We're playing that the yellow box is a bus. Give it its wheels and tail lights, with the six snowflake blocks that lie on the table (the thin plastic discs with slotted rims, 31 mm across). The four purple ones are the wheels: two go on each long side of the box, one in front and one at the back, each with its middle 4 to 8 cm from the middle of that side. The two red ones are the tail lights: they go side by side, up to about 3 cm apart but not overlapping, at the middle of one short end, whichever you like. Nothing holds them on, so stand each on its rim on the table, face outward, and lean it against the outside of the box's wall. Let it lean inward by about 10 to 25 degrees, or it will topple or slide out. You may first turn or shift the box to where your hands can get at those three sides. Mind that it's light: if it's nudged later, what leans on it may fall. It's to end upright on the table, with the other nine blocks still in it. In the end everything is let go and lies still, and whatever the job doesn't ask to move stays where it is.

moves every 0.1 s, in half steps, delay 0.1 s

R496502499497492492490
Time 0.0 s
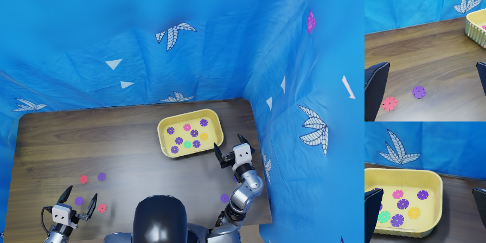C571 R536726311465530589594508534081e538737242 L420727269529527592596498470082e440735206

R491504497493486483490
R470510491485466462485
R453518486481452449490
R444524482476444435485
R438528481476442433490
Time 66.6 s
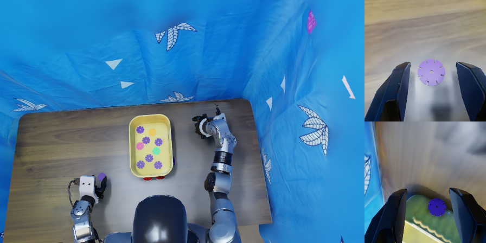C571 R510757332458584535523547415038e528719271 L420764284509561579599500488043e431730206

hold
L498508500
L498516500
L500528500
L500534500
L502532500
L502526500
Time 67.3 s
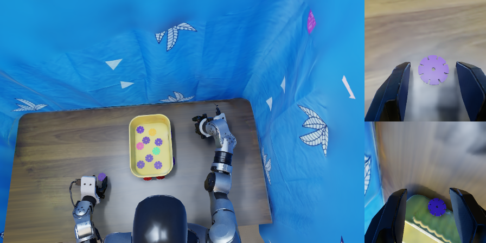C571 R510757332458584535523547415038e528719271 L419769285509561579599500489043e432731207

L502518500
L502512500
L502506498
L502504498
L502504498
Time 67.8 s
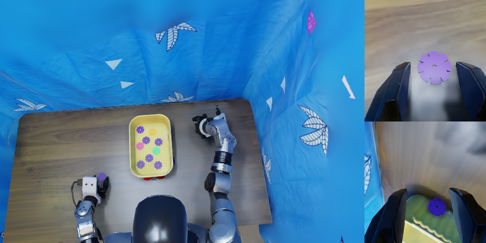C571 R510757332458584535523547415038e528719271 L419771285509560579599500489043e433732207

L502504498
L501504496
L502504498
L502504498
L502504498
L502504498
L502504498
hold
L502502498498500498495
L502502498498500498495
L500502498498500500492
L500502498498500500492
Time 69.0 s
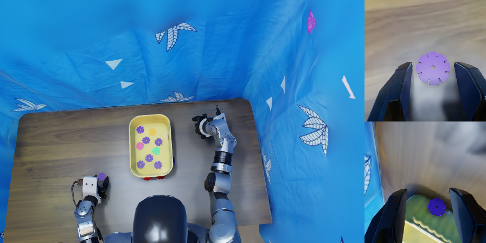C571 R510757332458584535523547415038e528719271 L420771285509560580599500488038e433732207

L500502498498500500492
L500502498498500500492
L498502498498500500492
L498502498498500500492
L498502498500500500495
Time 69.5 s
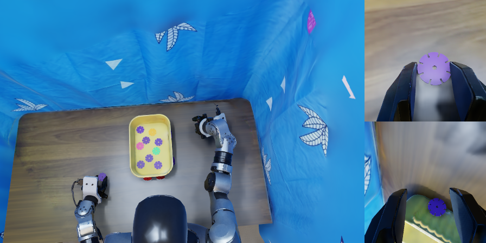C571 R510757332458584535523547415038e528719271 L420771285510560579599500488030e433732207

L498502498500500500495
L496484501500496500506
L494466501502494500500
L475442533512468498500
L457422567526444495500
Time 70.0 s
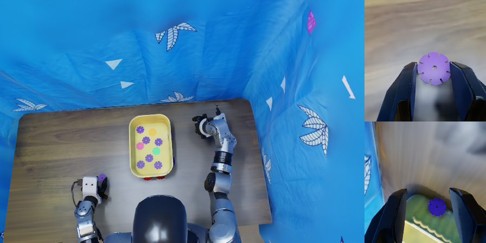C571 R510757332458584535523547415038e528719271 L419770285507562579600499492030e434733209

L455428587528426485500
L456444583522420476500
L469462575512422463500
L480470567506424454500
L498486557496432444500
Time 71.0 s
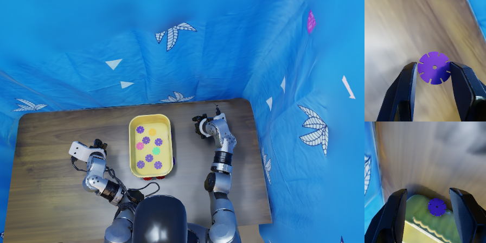C571 R510757332458584535523547415038e528719271 L415756315470572563547453575030e455734258

L582508536476490413500
L590504537478498412500
L591506530483506418500
L594506528488514425500
L577504523494516446500
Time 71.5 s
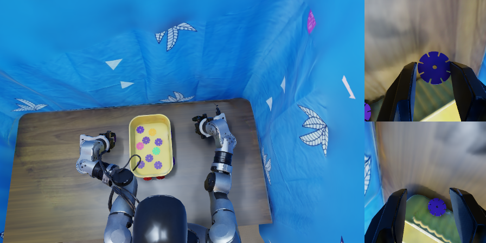C571 R510757332458584535523547415038e528719271 L431760321518587546508452588030e452717272

L561498524500514464500
L536494518503508481500
L521494515502504489500
L509488515
L502486514
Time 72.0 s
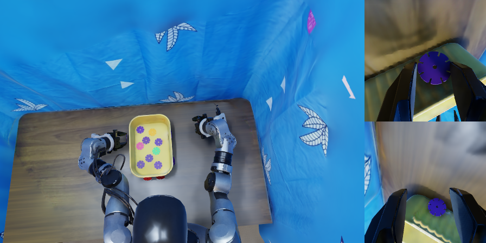C571 R510757332458584535523547415038e528719271 L443763322545580539501455589030e445716271

L498486513
L498486513
L498486513
L498484513
L500486512
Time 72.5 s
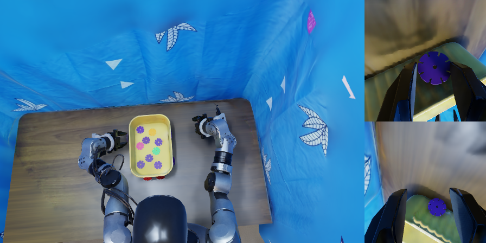C571 R510757332458584535523547415038e528719271 L443763322545580540501455589030e445716271

L499488508
L501494506
L501494504
hold
hold
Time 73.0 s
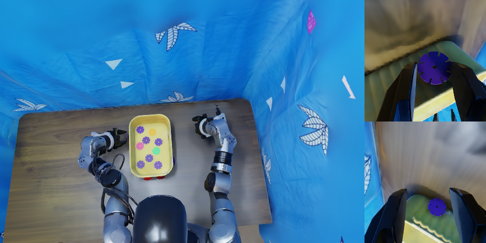C571 R510757332458584535523547415038e528719271 L443762323545580540501454589030e445715272

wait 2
L502508500
L502514500
L504524499
L501532496
L505534495
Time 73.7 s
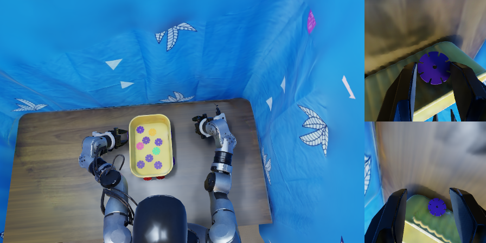C571 R510757332458584535523547415038e528719271 L444763324546579542501453588030e445716271

L507530495
L508524497
L509520494
L509516494
L505512495
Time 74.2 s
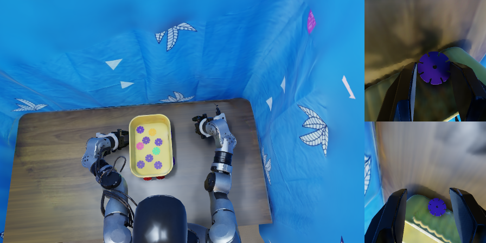C571 R510757332458584535523547415038e528719271 L446767324546579541501453588030e444718270

L499510494
L499510494
L499510494
L499510494
L499508494
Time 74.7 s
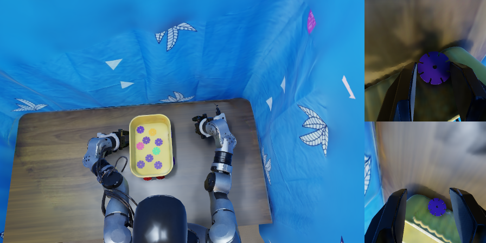C571 R510757332458584535523547415038e528719271 L446768324546579542501453588030e445718270

L497506494
L497504496
L499504496
hold
hold
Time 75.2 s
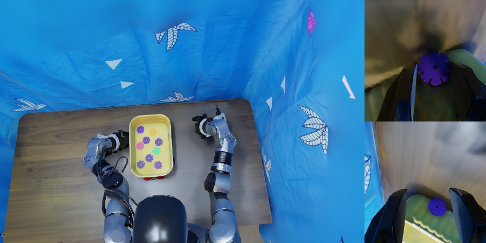C571 R510757332458584535523547415038e528719271 L446769324545579541501454589030e445719270

hold
hold
L500500500502500500514
L500500500502500500508
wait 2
L492492499
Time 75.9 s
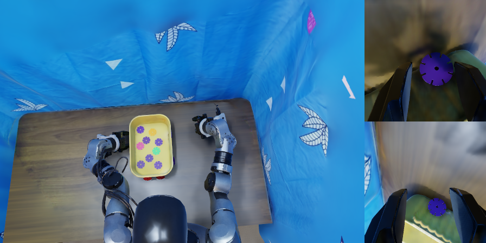C571 R510757332458584535523547415038e528719271 L446769323545579541501454589039e445719270

L485484495
L461466487501498506500
L441450486504496511500
L428442493501494516500
L424444497495496519500
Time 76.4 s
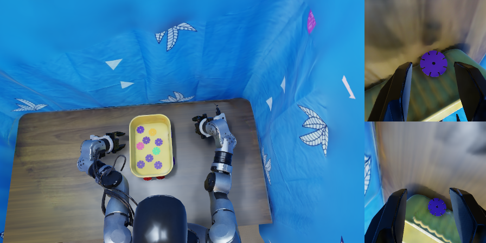C571 R510757332458584535523547415038e528719271 L439764321541581542502454589039e445717271

L442458502493498516500
L462474501490502510500
L480484500493502505500
L484486501
L494492501
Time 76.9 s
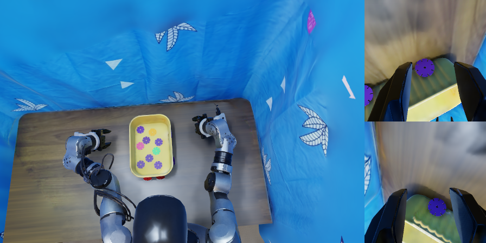C571 R510757332458584535523547415038e528719271 L429756321534585539504457590039e439711271

L496494503
L496496503
L498494502
L498494502
L496494503
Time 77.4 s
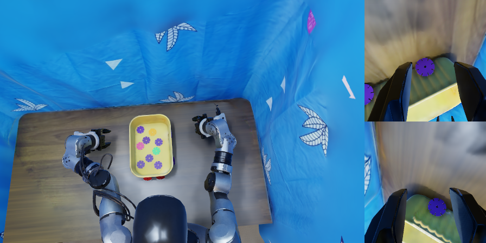C571 R510757332458584535523547415038e528719271 L428756321534586538505458590039e438711271

hold
hold
hold
hold
hold
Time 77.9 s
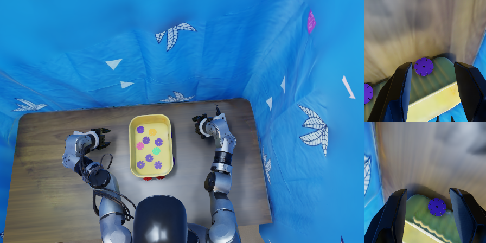C571 R510757332458584535523547415038e528719271 L428756321534586538505458590039e438710271

hold
hold
hold
hold
hold
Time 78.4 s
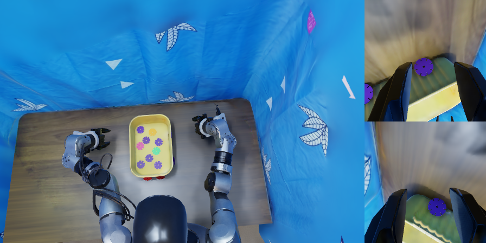C571 R510757332458584535523547415038e528719271 L428755321534586538505458590039e438710271

hold
hold
hold
hold
hold
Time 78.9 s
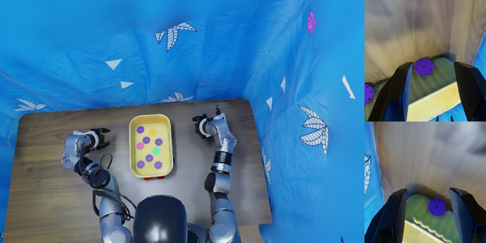C571 R510757332458584535523547415038e528719271 L428755321534586538505458590039e438710271

done
